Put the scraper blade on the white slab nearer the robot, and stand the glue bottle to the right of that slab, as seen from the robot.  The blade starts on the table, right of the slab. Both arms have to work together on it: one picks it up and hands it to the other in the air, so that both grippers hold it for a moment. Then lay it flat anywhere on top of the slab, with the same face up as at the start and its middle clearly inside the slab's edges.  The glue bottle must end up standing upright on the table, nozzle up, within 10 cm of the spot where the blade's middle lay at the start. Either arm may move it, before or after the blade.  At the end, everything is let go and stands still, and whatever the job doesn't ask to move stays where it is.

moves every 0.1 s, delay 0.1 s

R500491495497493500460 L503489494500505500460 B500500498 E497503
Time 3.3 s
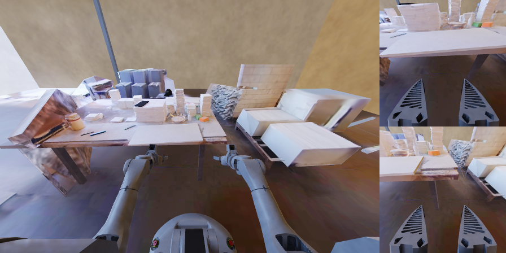C531 R561665411499563578600500502119e552606265 L441663411494564577600505504119e436606264 E500530

R499482491494486500460 L507479489499510499460
R502467486491477497460 L510465480498517499460
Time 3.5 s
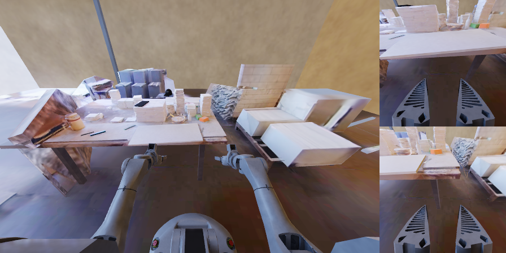C531 R560663409493565576600501508087e556606266 L442659410498564577600505499088e433605263 E500530

R500459481489469495465 L513454473497522499464
R511458481489468492476 L515452470497523500474
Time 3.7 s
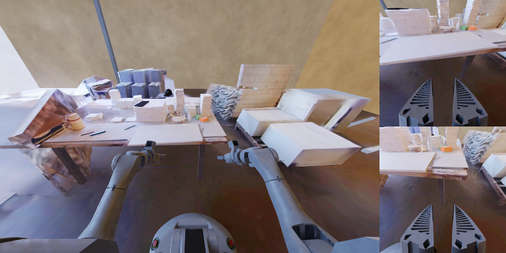C531 R558657405479571568596502528055e570604271 L446651406510565575599502485056e425603262 E500530

R520462482490469491500 L517453471498524500494
R528470485491469490500 L531464474499524501500
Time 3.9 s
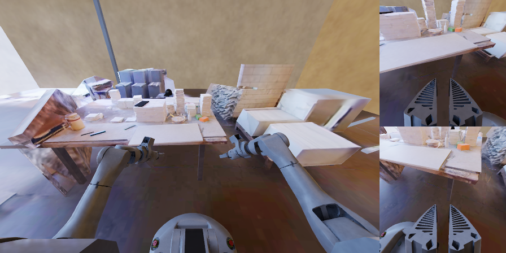C531 R557649400466577555586502550039e587597278 L451642399524567571595500468038e414598262 E500530

R534474489492469488500 L540475477499523502500
R538477491494469488500 L551486478499523501500
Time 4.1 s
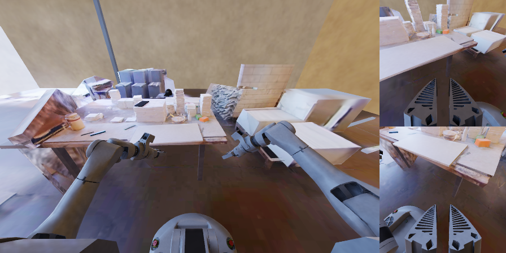C531 R560646394460583539572502570039e601586285 L458636394535567565588500452038e406592264 E500530

R540477495496469488500 L552490482501521501500
R539482494496468487500e514455527 L555491482501521500500
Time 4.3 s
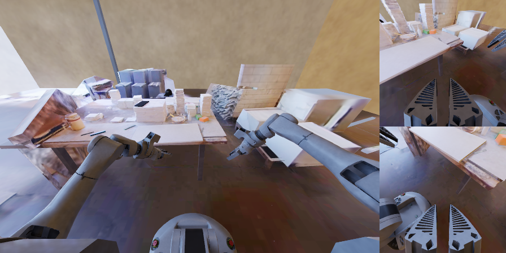C531 R567643390459588524553501585039e608575291 L469634389545568558579500439038e402588267 E500530

R535485494497468487500e513450526 L556490482500521500500
R537482497500468487500 L554490484500520500500
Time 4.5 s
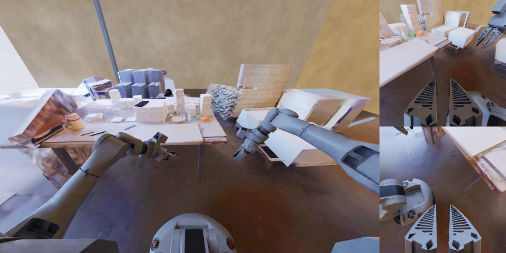C531 R574644386463592510531503595039e611567296 L482633385553568550568500427038e401586271 E500530

R536477500502468488500 L553490485501520500500
R533477500504468488500 L554490485501521500500e502481533
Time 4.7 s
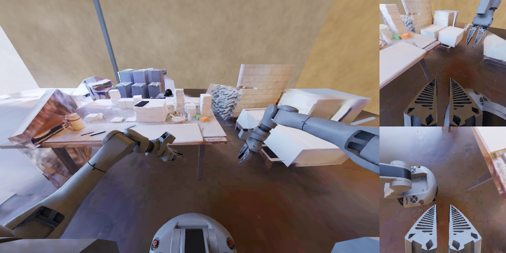C531 R581643382471596500508503600039e613557299 L494632380560569541557500418038e401582277 E500530

R531477499505467488500 L554489485501521500500e507480537
R531484494505467488500 L552487488502520500500
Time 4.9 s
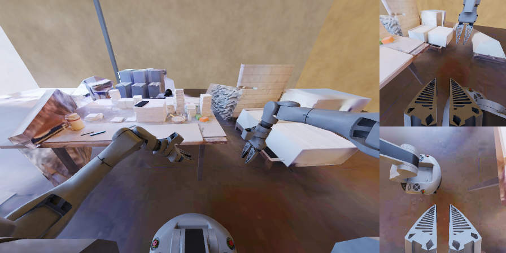C531 R588640381480598495485501599039e615549301 L506631376566569531543500410038e402579283 E500530

R532487493506467488500 L554486487502520500500
R524494489505474491500 L544488492502516500500
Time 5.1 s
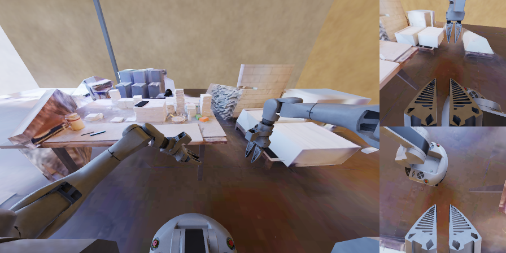C531 R595637380490599496461500592039e616544301 L517630371570569520529499404038e405576291 E500530

R518498489503481493500 L533489497502511500500
R510500493501490496500e507488494 L516493500501506500500
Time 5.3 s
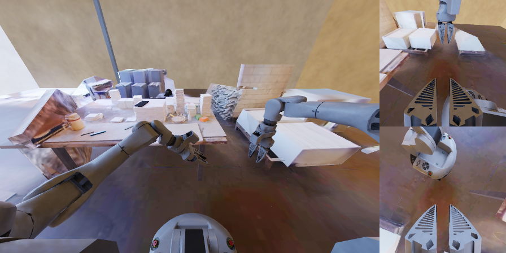C531 R599636379496600498446499584039e619543298 L525628369571569514519500402038e409574297 E500530

R503501496e503490498 L505495502
R500495504
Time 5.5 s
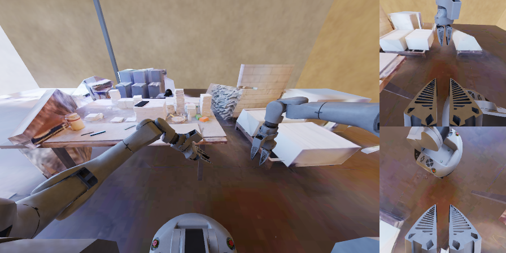C531 R601637377499600498442501581039e620541297 L528627369572569512515501401038e410573299 E500530

R498498501
hold
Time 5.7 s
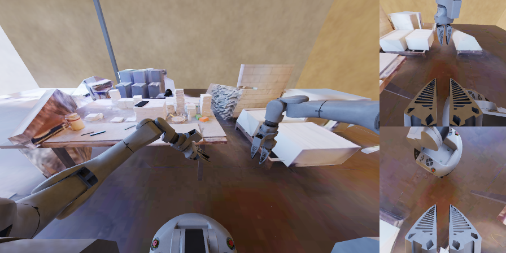C531 R601636377499600498442501581039e620540297 L528627369572569512515501401038e410573299 E500530

hold
hold
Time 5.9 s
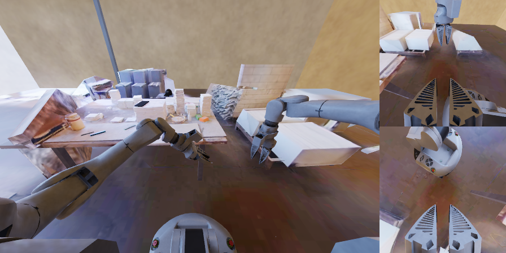C531 R601636378499600499442500581039e620540297 L528627369572569512515501401038e410573299 E500530

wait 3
Re501485501
Re501471503
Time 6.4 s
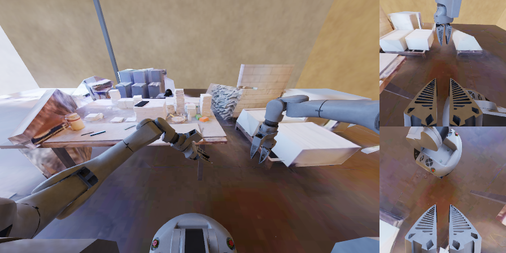C531 R601637376499600497441501581039e620539298 L528627369572569511515501401038e410573299 E500530

R501490510e498463507
R499489512503500500500e495460508
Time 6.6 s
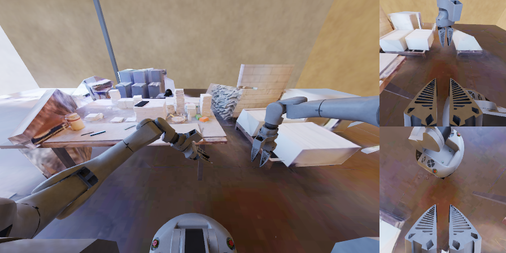C531 R602639374499600496441503581039e620534298 L528627369572569511515501401038e410573299 E500530

R495486516504500501500e494462508
R493481521506500502500
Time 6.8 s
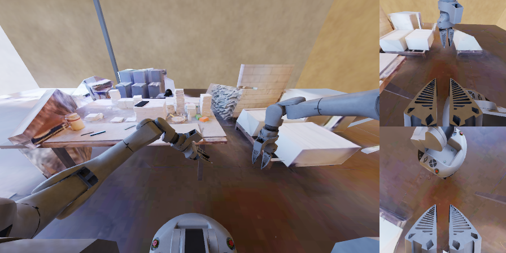C531 R602641373500600494441505581039e619530299 L528627369572569511515501401038e410573299 E500530

R496483518505501502500
R499492508503502502500
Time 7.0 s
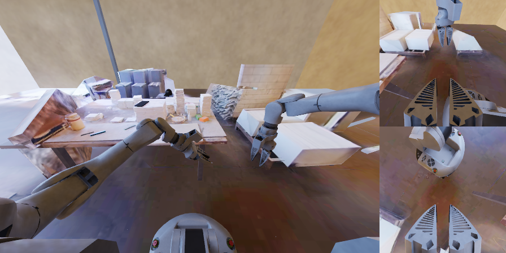C531 R601637376499600497440502580039e619527300 L528627369572569511515501401038e410573299 E500530

R502497503
R504500499
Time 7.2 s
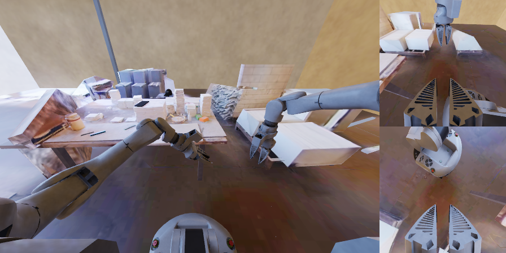C531 R600636378498600499441499581039e619525300 L528627369572569511515501401038e410573299 E500530

R505503496
R503502497
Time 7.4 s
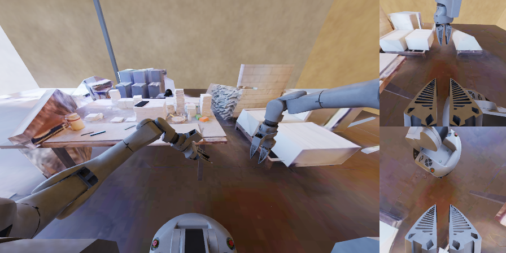C531 R600636378498600499441499581039e619524300 L528627369572569511515501401038e410573299 E500530

R502501498
R501501499
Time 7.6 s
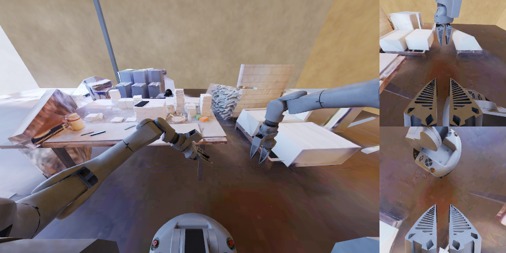C531 R601636378498600499442499581039e619524300 L528627369572569511515501401038e410573299 E500530

R501501499
hold
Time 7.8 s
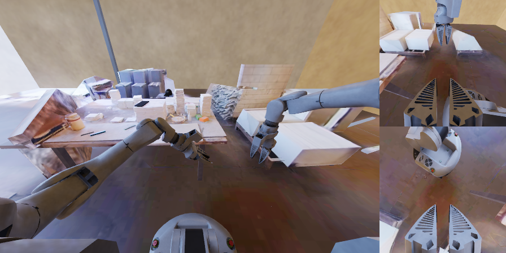C531 R601636378498600499442499581039e619524300 L528627369572569511515501401038e410573299 E500530

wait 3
B505498505
B509496510
B514494514
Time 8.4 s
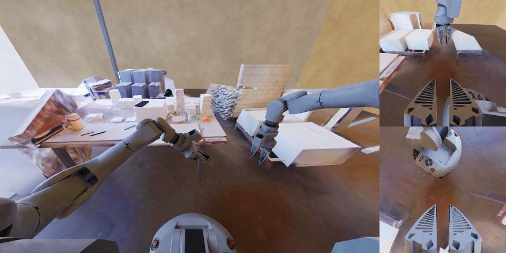C531 R601636378498600499442500581039e619524301 L528627369572569512515501401038e410573299 E500530

B518492516
B520491517
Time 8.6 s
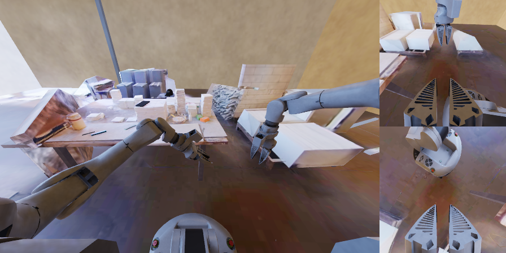C530 R602631378498600499442500581039e620519301 L529622371572569511515501401038e411568301 E500530

B521491517
B521491517
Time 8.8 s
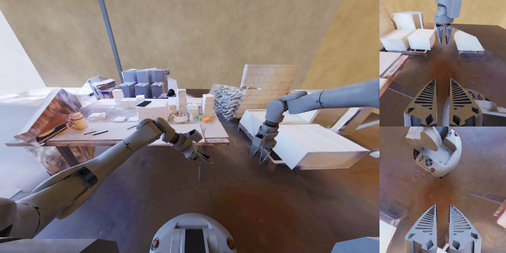C531 R605632374498600499442500581039e623519297 L532623366572569511515501401038e415568296 E500530

B521491517
B521491517
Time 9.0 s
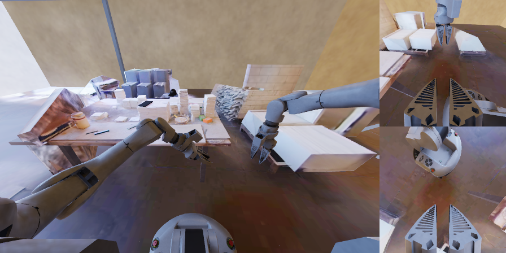C530 R602633375498600499442500582039e619521297 L528624367572569511515501401038e411570298 E500530

B521491517
B521491517
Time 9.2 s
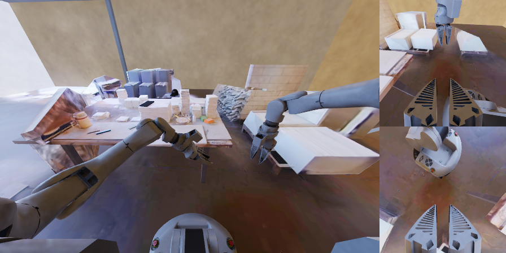C531 R602633374498600499442500581039e619521297 L529624366572569511515501401038e411570297 E500530

B520490517
B520490517
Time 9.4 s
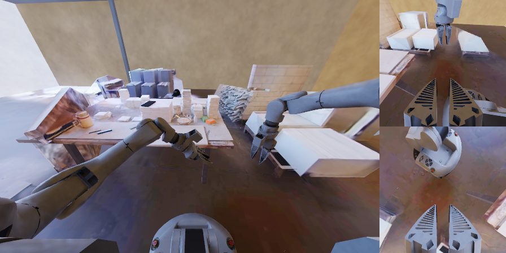C531 R600635378498600499441500581039e618523301 L527626370572569512516501401038e409572299 E500530

B520490516
B521490516
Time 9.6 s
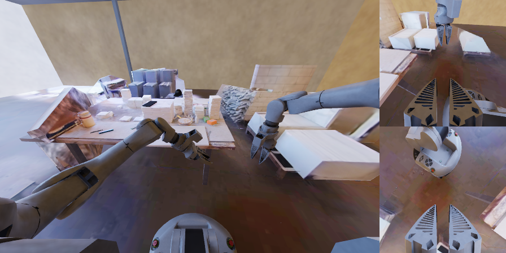C532 R604633375498600499440500580039e623521298 L531624366572569512516501401038e414570294 E500530

B521491517
B521491517
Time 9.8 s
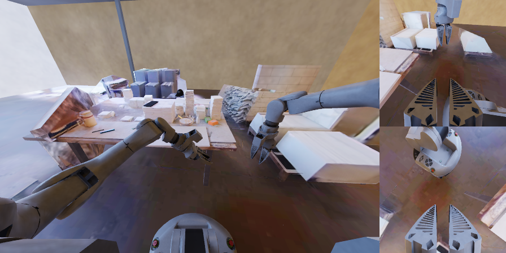C530 R602632377498600499441500581039e620519300 L529623369572569512516501401038e412568298 E500530

B521491517
B521490517
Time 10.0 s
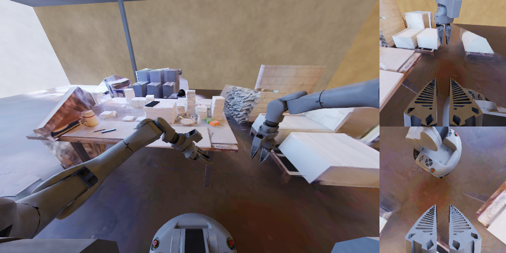C530 R604632379498600499441500581039e623519302 L531623370572569512516501401038e414568299 E500530

B521490517
B521490517
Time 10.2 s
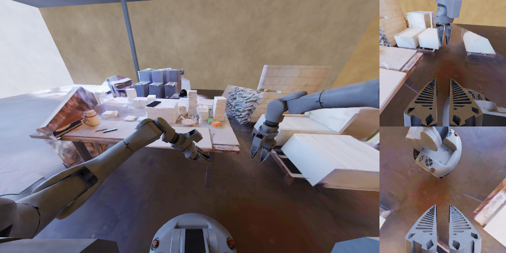C530 R604630380498600499441500581039e622517303 L531621372572569512516501401038e414566300 E500530

B521490517
B520490517
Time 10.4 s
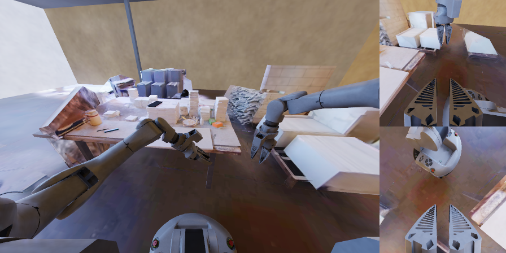C531 R597633375498600499442500581039e615521297 L524624367572569511515501401038e406570297 E500530

B520490517
B520490517
